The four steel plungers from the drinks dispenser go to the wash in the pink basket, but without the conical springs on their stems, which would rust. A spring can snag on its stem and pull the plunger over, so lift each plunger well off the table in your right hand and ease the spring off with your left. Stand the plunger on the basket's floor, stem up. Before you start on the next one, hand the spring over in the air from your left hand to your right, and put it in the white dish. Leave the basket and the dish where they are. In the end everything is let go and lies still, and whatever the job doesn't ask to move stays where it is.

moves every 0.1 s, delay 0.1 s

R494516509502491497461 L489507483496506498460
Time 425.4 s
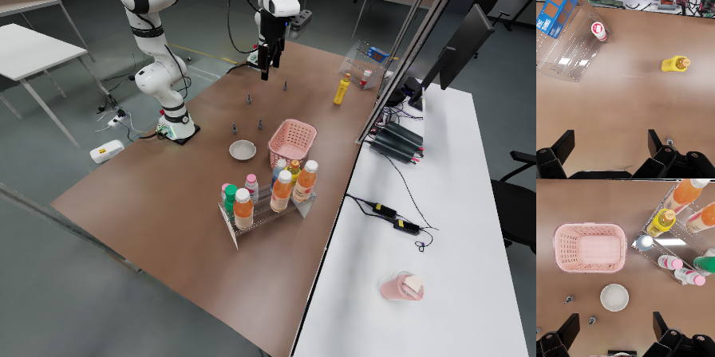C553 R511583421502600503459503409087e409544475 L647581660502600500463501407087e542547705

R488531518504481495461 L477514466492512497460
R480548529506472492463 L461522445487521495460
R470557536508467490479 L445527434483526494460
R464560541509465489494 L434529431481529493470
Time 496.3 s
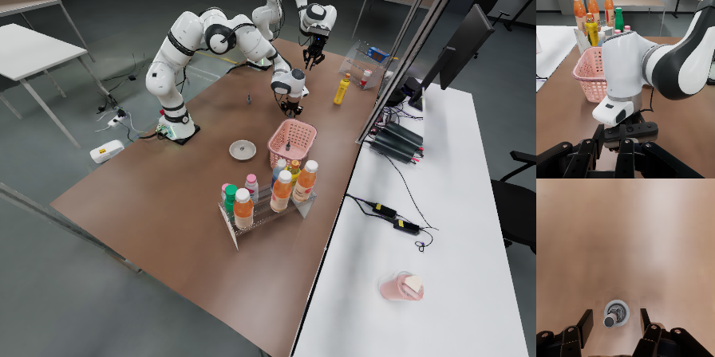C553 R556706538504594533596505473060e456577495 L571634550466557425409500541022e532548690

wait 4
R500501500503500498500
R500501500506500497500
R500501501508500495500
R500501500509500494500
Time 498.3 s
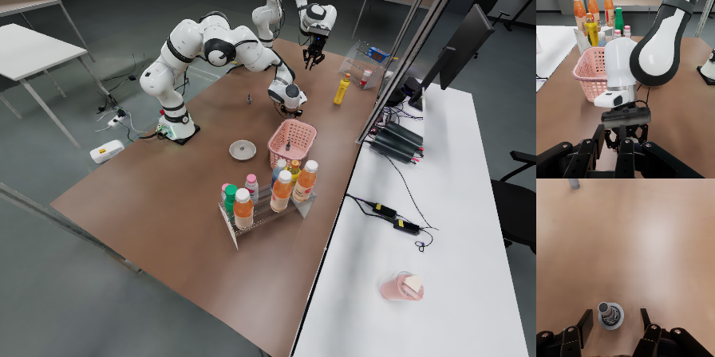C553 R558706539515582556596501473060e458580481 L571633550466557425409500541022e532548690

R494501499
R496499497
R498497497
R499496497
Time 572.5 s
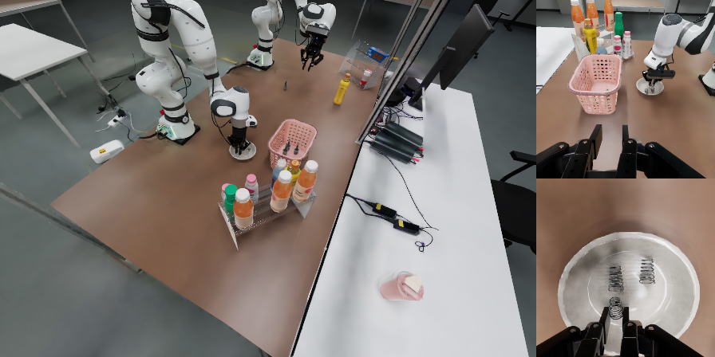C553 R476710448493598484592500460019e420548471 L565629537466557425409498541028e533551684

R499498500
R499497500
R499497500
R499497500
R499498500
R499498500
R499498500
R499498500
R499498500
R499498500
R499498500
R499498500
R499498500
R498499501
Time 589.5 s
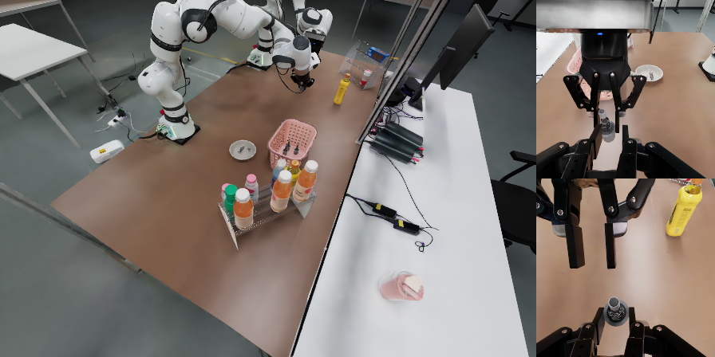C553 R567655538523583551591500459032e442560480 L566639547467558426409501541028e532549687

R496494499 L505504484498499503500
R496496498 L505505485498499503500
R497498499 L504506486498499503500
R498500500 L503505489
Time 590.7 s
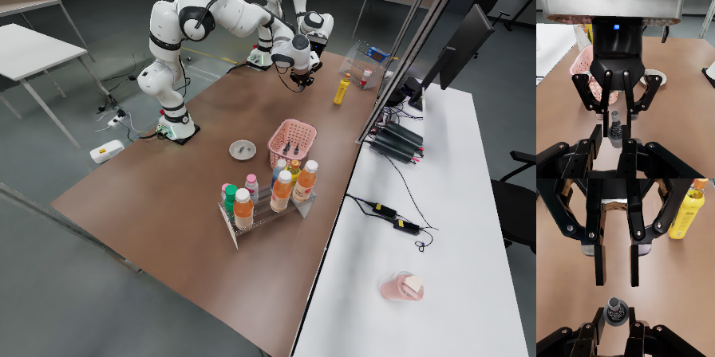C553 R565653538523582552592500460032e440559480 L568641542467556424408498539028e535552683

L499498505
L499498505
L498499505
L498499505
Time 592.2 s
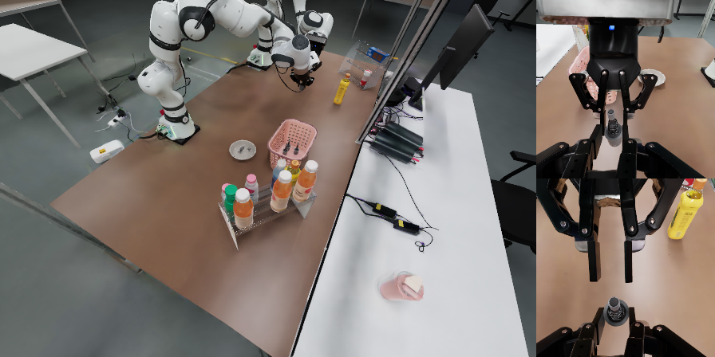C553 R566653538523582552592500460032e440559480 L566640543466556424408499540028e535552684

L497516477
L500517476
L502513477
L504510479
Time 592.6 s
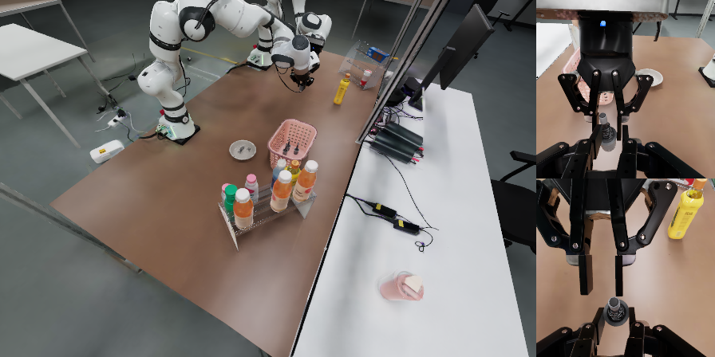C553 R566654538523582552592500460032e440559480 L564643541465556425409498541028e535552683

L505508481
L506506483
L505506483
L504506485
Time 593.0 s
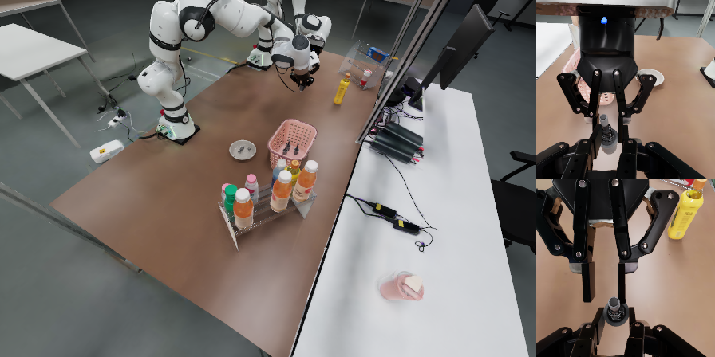C553 R566653538523582552592500460032e440559480 L564643540466556425408498540028e536553681

L503505489
L503503494
L503500498
L503498502
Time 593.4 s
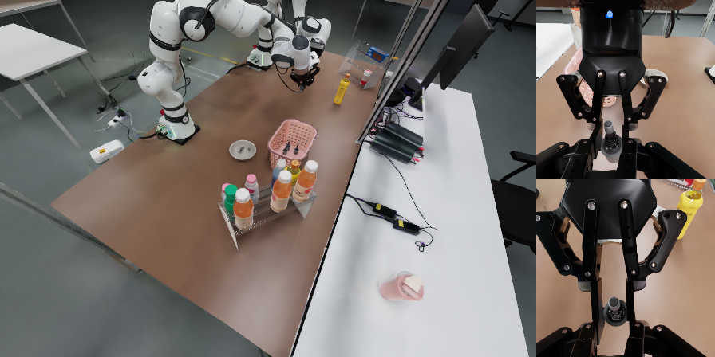C553 R566653538523582552592500460032e440559480 L565645536466556424408499540028e537556678

L501497503
L499498504
L497498504
L497498504
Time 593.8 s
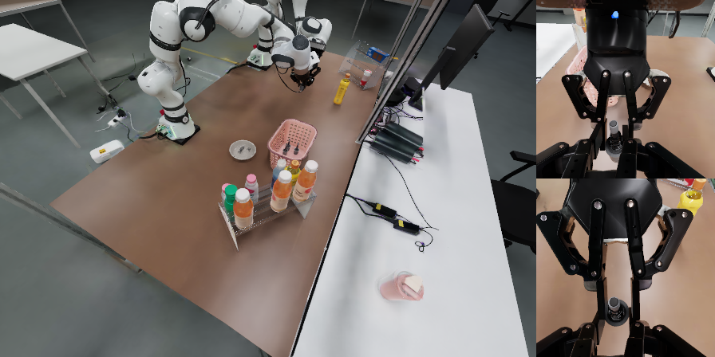C553 R566653538523582552592500460032e440559480 L566645536467556424408499539028e537556678

L497499504
L497499505
L497499506
L498499506
L498499506
L497499506
L497500506
L497500506
L497500505
L498499504
L499499503
hold
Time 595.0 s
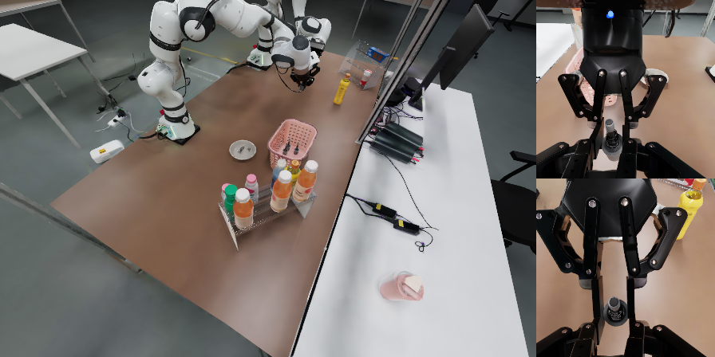C553 R566653538523582552592500460032e440559480 L565645537467556424408499540028e536555679

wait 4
L501501498
L502501498
L502501498
L502501498
L502501498
L501501497
L501501497
L501501497
L501501497
L501501497
L501501497500500500472
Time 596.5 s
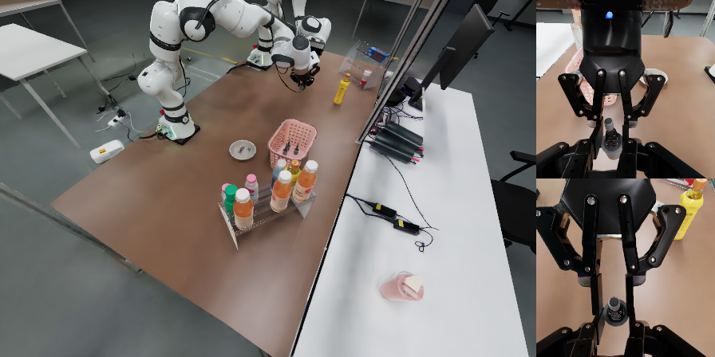C553 R566653538523582552592500460032e440559480 L565645537467556424408499540028e536555679

L501501497500500500472
L501501497500500500472
L501501497500500500485
L501501497500500500486
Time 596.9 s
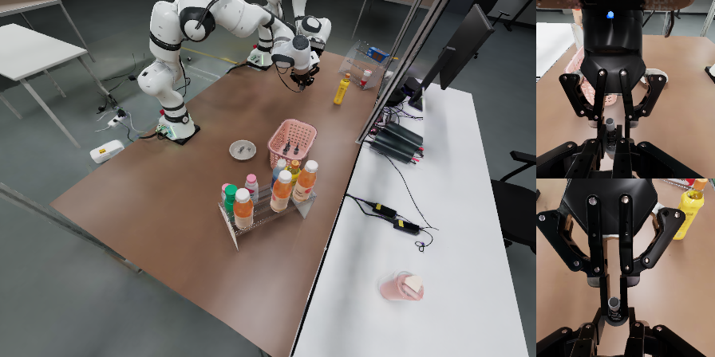C553 R566653538523582553592500460032e440559480 L565645537467556424408499539014e536555679

L500501498500500500486
R500500499499495497490 L500498498499502498490
R500500500497490494490 L500494498498504495490
R500500500497487492490 L500491499497505493490
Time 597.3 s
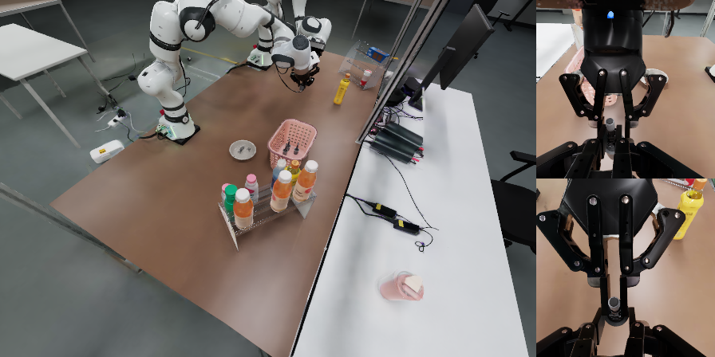C553 R566653538523582552592499461032e440559480 L565645537467556424408500540013e536555679

R499501501497486492490 L500488499497506492490
R498502501499495498490 L500486500498505494490
R498502502502504503490 L499485501499503496490
R497503503504512509490 L499484501
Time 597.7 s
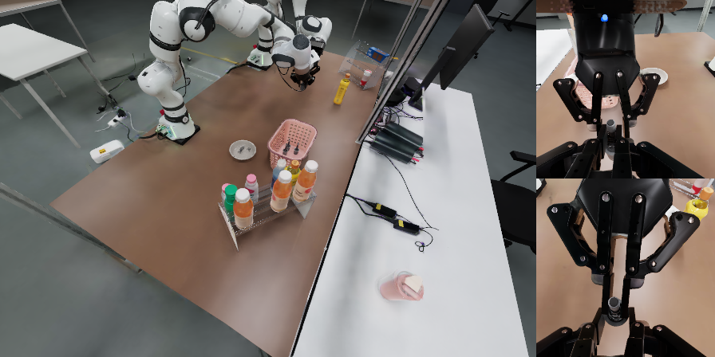C553 R567653537524582552594494467032e440559480 L565643536467556424410506544013e537555679

R497503503506517512490 L499483502500500499490
R497503504506519513490 L498482503501499501490
R497503504506519513490 L497481504502498503490
R497503504503507505490 L496480504503496506490
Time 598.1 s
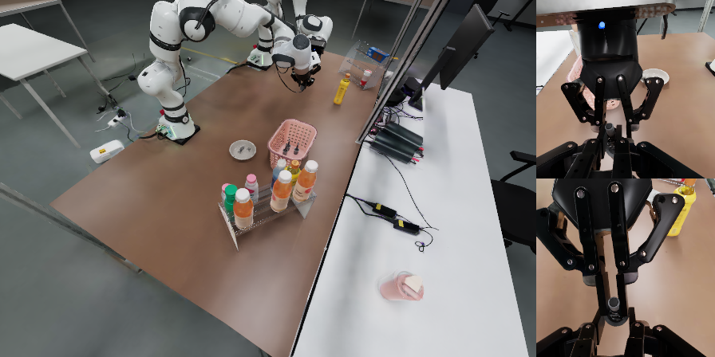C553 R567653537523582552587506451032e440559480 L567642536467556424409504542013e537555679

R497502502500496498490 L494477504504494508490
R496502502497485491490 L493475503504494509490
R496503502494477486490 L493473503504494509490
R495504503495479488490 L493472503502497505490
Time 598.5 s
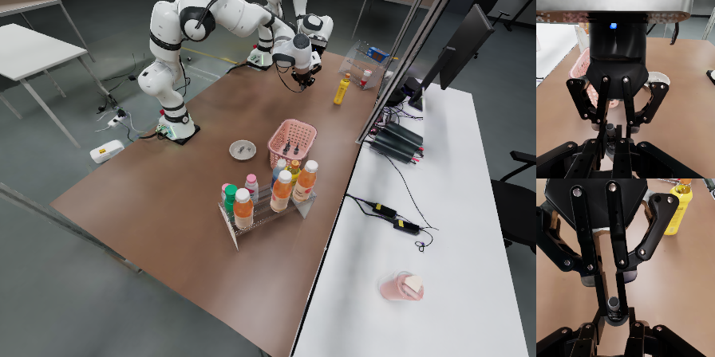C553 R567652537524582552589502455032e440559480 L567641536467556424407497538013e537555679

R494506504497484492490 L494470503501500501490
R493507504500496500490 L495468503499502497490
R493508504502505506490 L495466503498504495490
R492510504503507507490 L495467503498503496490
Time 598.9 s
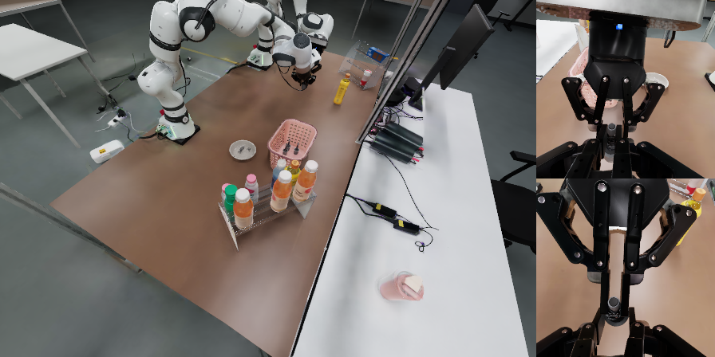C553 R568651537525582552593495464032e440559480 L567640536467557425407496538013e536554680

R492511504502505506490 L494465502498502497490
R492511504501502503490 L494467503498502498490
R493509503 L494475505
R494507503 L495481507
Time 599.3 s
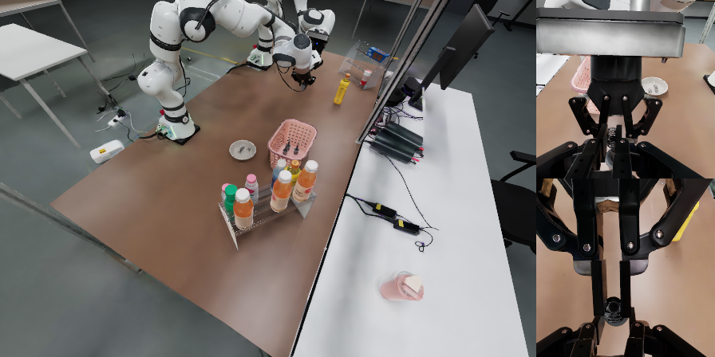C553 R567652537523582553592499460032e441559480 L566632535466555423408499540013e535553681

R495505502 L495484508
R496504502 L496488508
R498502501 L497491509
L497493509503499500490
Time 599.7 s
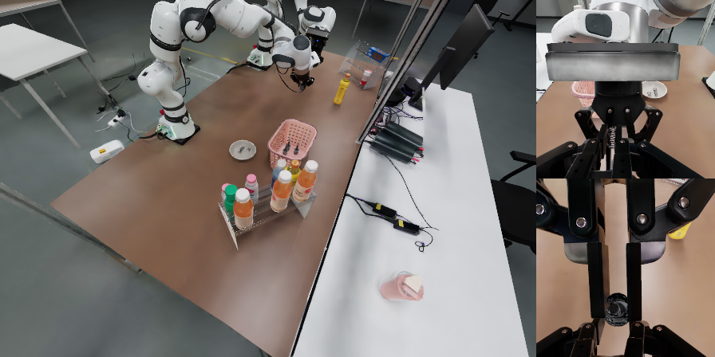C553 R566654538522582553592500461032e441559480 L566630534466554423408500540013e534553682

R501498499 L497494510503499500490
R501498499 L497495510503499500490
R500498500 L497495509
L497497509
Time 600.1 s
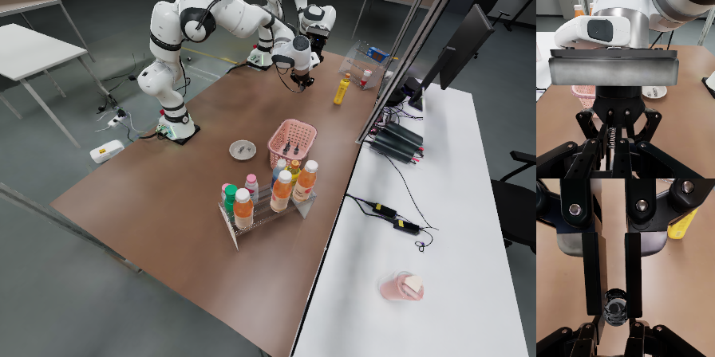C553 R566654538523582553591500460032e441559480 L566628535466555423408499540013e534552683

L497501508
L498503506
L498504504
L499503501
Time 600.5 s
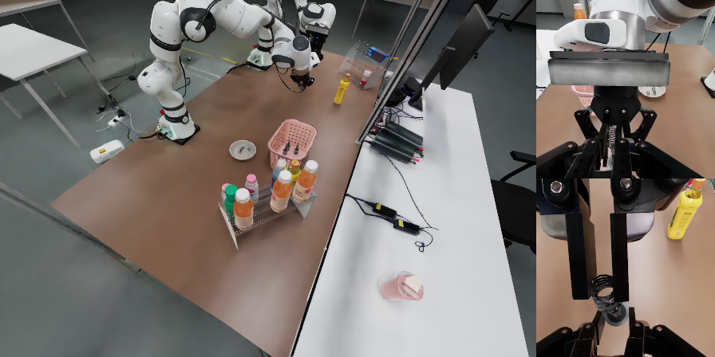C553 R566654538523582553591500459032e441559480 L565628537467556424408499539013e533551684

hold
L500500498
L501499497
L501499498
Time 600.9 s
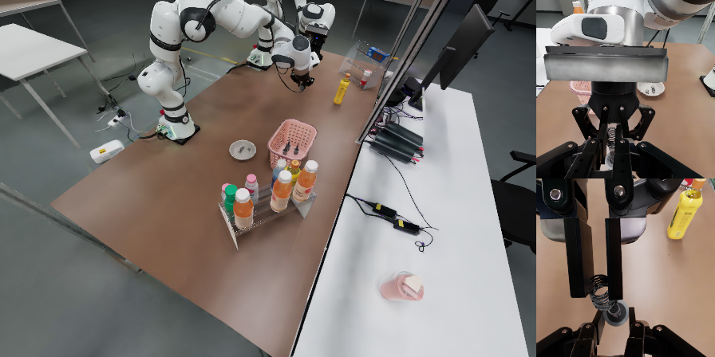C553 R566654538523582553591500460032e441559480 L565628537466556424408498540013e533551684

L501499498
L502499498
L501499498
L501499498
R494500483 L501499498
R487500467 L501499498
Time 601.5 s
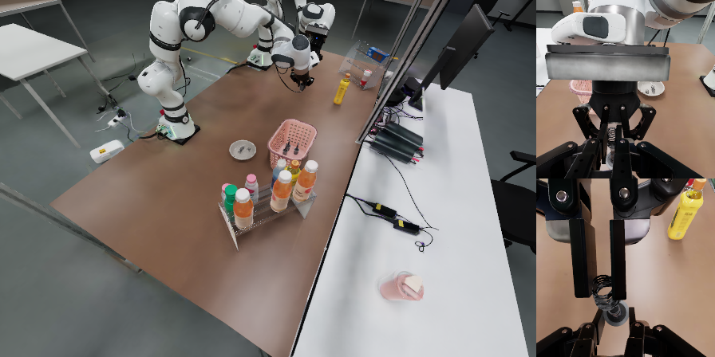C553 R566653538523582553592500460032e439558479 L565628537466556424408498540013e533551684

R483500439500505500490 L501499498
R480499418500510501490 L501499498
R482498406499516501490 L501499498
R484497403499519501490 L501499498
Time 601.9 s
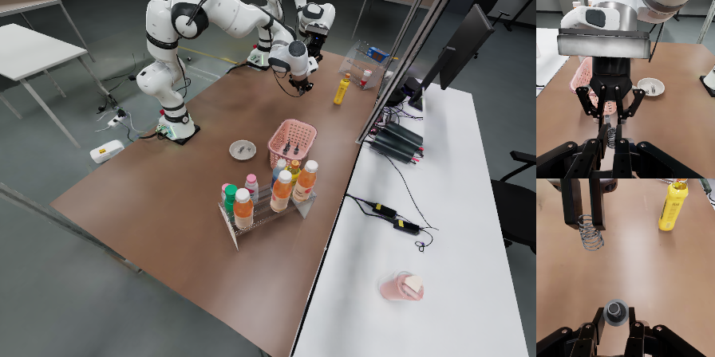C553 R563654521527581552589500454032e435556477 L565628537466556424408499540013e533551684

R487497405499521501490 L501500498
R489497407499522501490
R491497408499522501490
R493498408500522501490
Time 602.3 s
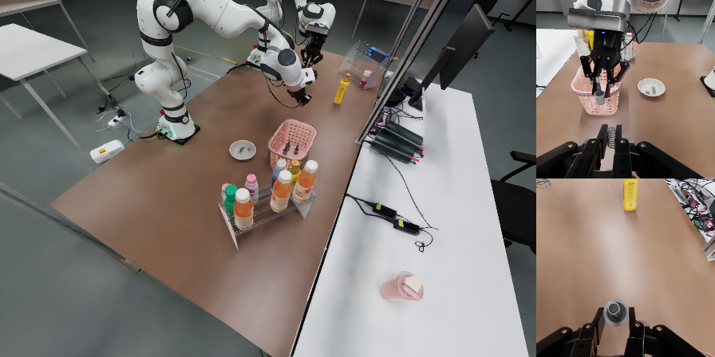C553 R561653491537582544577499436032e428552473 L565628537467556424408499539013e533551684

R494497408501523501490
R495497408501523501490
R496500409501524501490
R496503410501525501490
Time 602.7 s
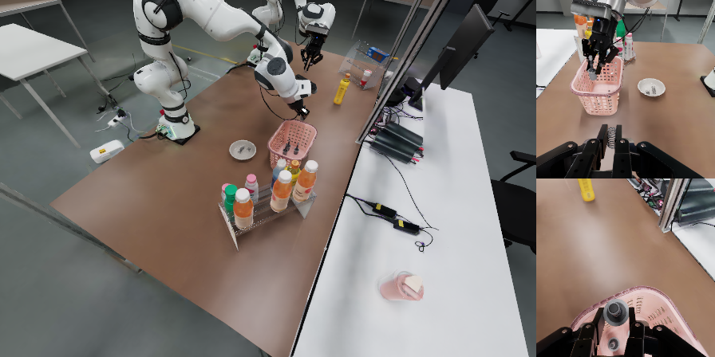C553 R559653458548582532559498419032e424551469 L565628537467556424408499539013e533551684

R498521432502519501490
R500539453502513501490
R504556478502507502490
R508567492502503501490
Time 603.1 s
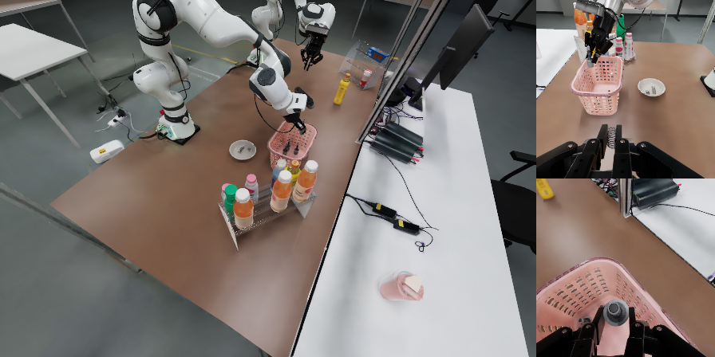C553 R556657440552582524545498410032e425552465 L565628537467556424408499539013e533551684

R509571499
R510571501
R510569501
R511566500
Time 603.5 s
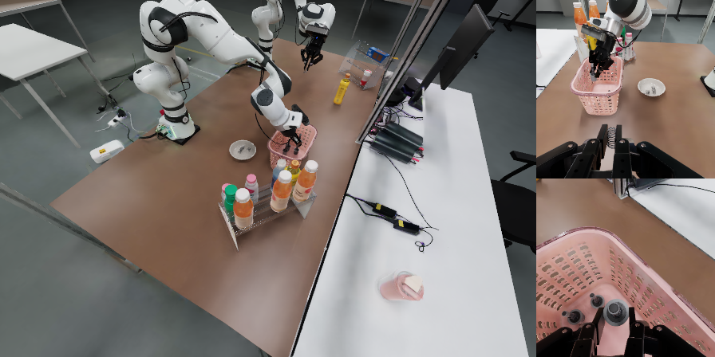C553 R555678440551583523543499410032e432558459 L565628537467556424408499539013e533551684

R513559498
R515554497
R517542497
R517532497502500498490
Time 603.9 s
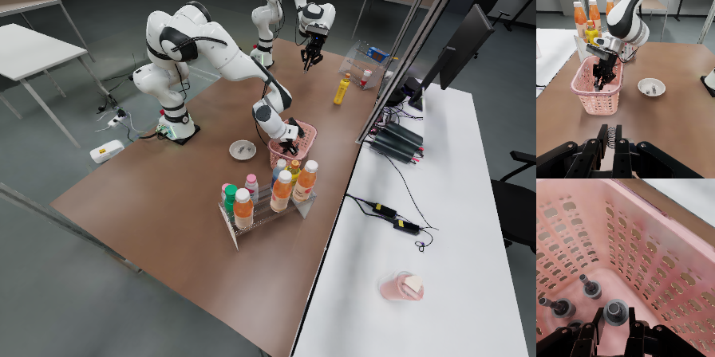C553 R554697440550583523543499410032e439567453 L565628537467556424408499539013e533551684

R516521498502500498490
R516515499502500498490
R514512499502499497490
R513512500502499497490
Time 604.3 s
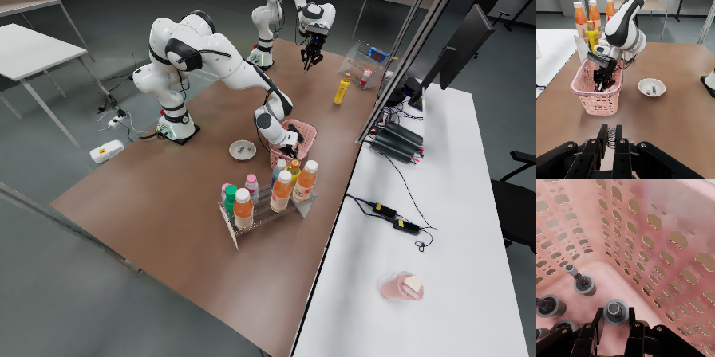C553 R555703439550583523543500410032e442572450 L565628537467556424408499539013e533551684

R512510499
R512508499
R512505499
R513504500
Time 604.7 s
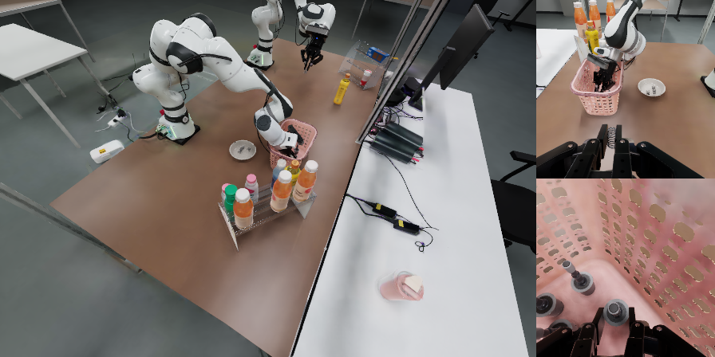C553 R555704439550583524543499410032e443573448 L565628537467556424408499539013e533551684

R512504500
R510504500
R507504499
R504503499
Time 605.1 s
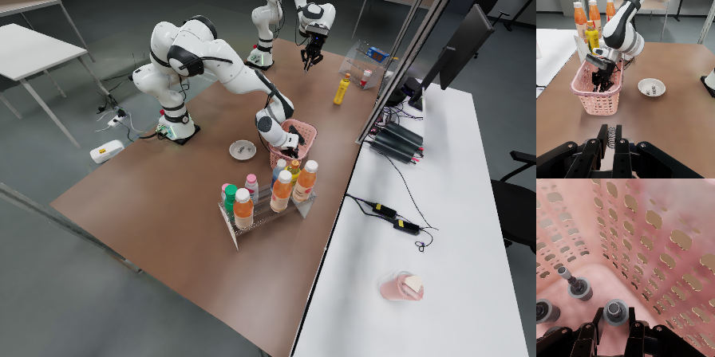C553 R558705439552582525543500410032e443575447 L565628537467556424408499539013e533551684

hold
hold
R499498502
R498498502
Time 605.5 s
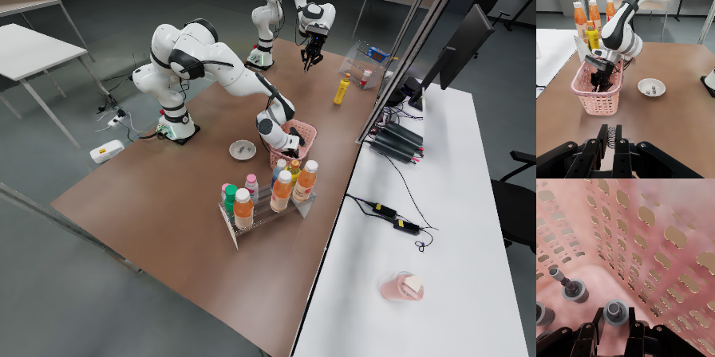C553 R559706439552581525543500410032e444576446 L565628537467556424408499539013e533551684

R498498501
R497498500
R497498500
R497498500
R497498500
R497498500
R497498500
R497499500
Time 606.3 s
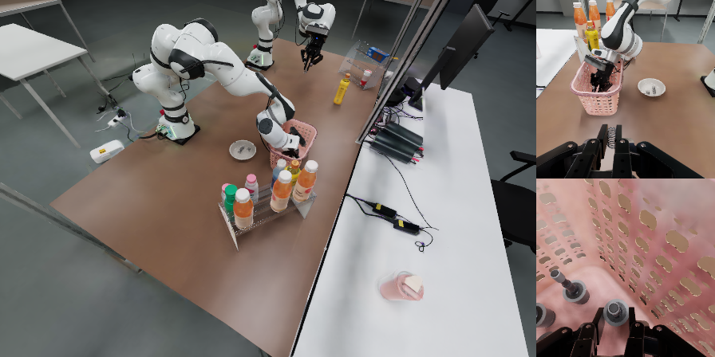C553 R559705439552581525543500410032e444576446 L565628537467556424408499539013e533551684

R496500501
R496501501
R496501501
R498501500
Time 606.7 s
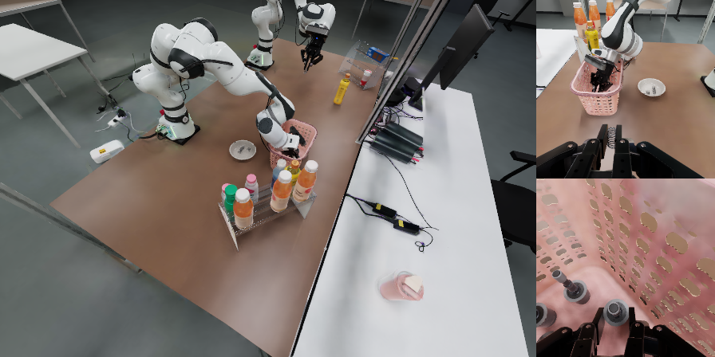C553 R558705440552581525544500410032e444576447 L565628537467556424408499539013e533551684

hold
hold
hold
hold
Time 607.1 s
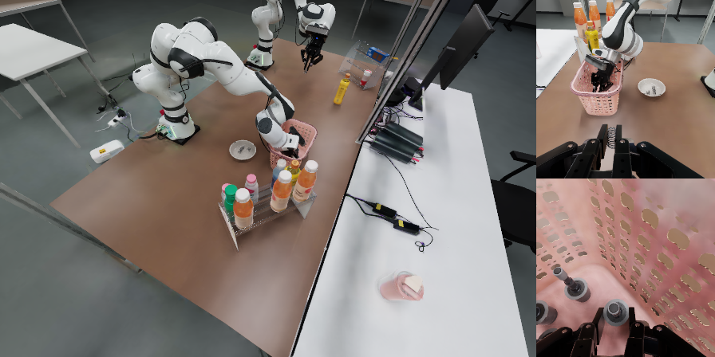C553 R558705439552582525544500410032e443576447 L565628537467556424408499539013e533551684

hold
R500500501500501501514
R500500501500501501512
R500500501500501501512
R501500501500500500507
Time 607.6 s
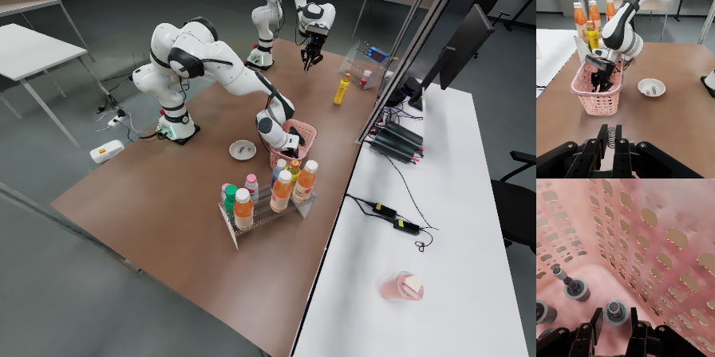C553 R558705439552582525543500410044e443575447 L565628537467556424408499539013e533551684

hold
R499502500
R499503500
R499503500
R500502500
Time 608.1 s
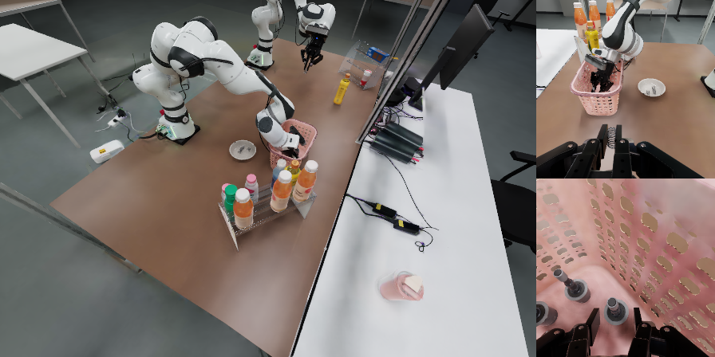C553 R558705439552582525543500410044e443575447 L565628537467556424408499539013e533551684

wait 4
R498485498
R495469497
R494442497
R493419498
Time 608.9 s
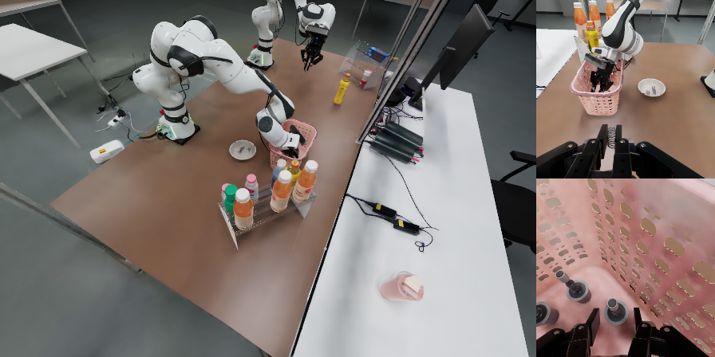C553 R559701439552581525544500410044e441571449 L565628537467556424408499539013e533551684

R492403500
R490397502
R490401512499500501500
R490408521500498501500
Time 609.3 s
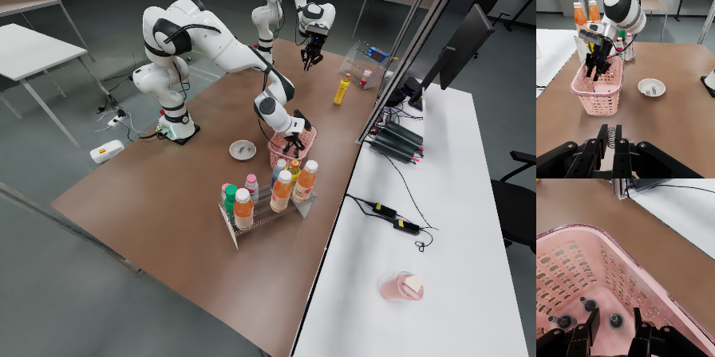C553 R559672438552581526544500410044e432559458 L565628537467556424408499539013e533551684

R493432546502491499500
R495453566503485497500
R498472581504481495500
R502482590505479494500
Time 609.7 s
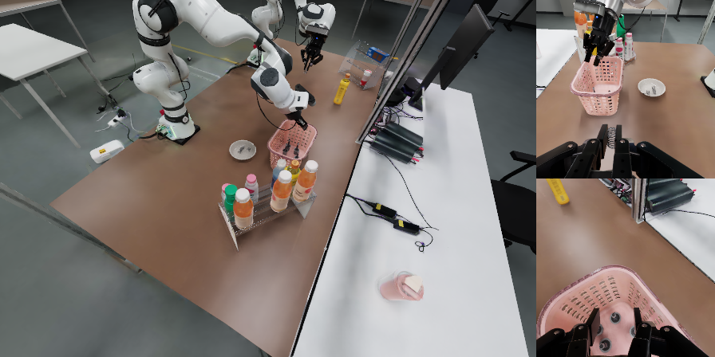C553 R557653454549580535555502417044e424551467 L565628537467556424408499539013e533551684

R504483592506478492500
R505481591506478492500
R505478590507478491500
R505476589507478491500
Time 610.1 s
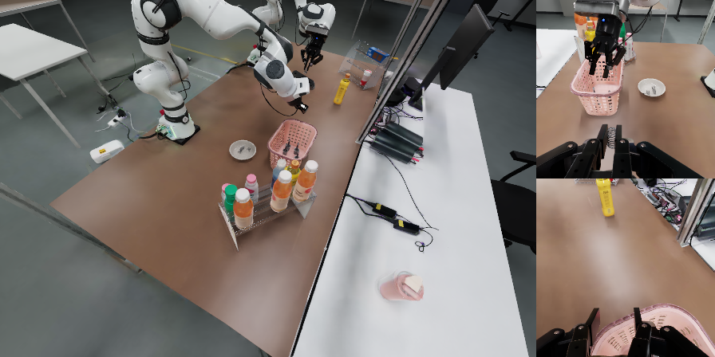C553 R557650479544575549571504430044e423550470 L565628537467556424408499539013e533551684

R507474588507479491500
R510473587507479491500
R514473582507481491500
R517474577508482491500
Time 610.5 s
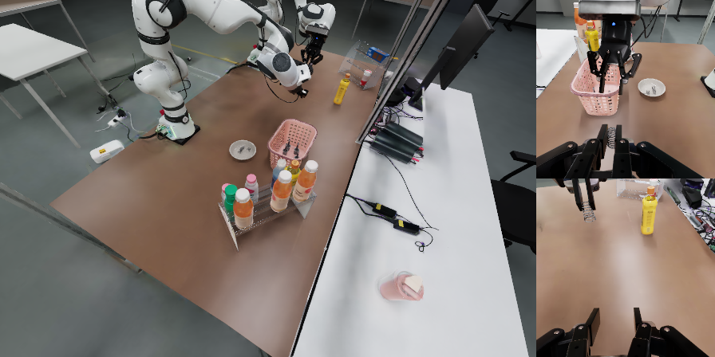C553 R555645509533571563587503450044e425550474 L565628537467556424408499539013e533551684

R524478567507488493500
R529481559507493494500
R531484547505497495500
R532487538504500497500
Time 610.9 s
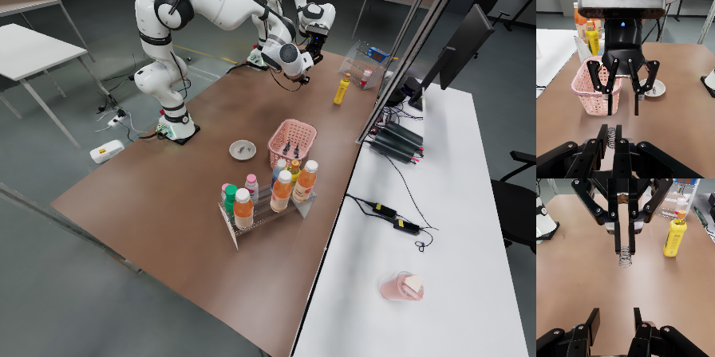C553 R558640528529567569592501461044e428551476 L565628537467556424408499539013e533551684

R529489528503502498500
R526490521503502498500
R523491516502502498500
R522492514502502498500
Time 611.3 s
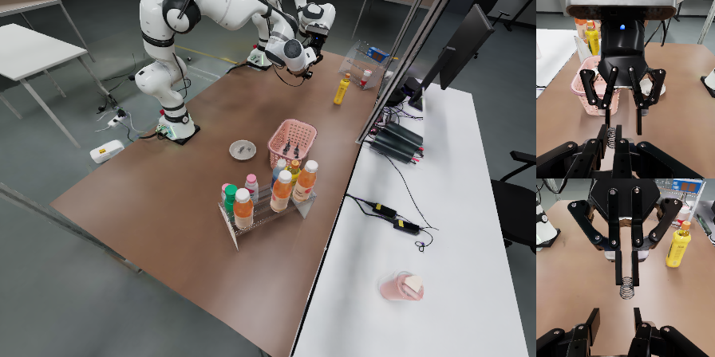C553 R562638535529566570592501461044e431553477 L565628537467556424408499539013e533551684

R520494510
R518495508
R516495505
R515496503
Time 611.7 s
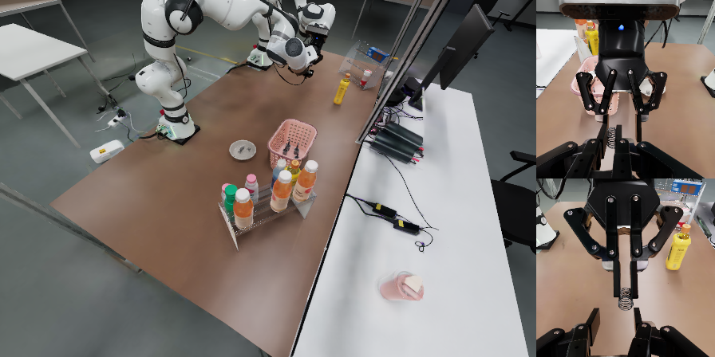C553 R563638537529566570592501461044e432553477 L565628537467556424408499539013e533551684

R515495503
R513496503
R509498503
R505499502
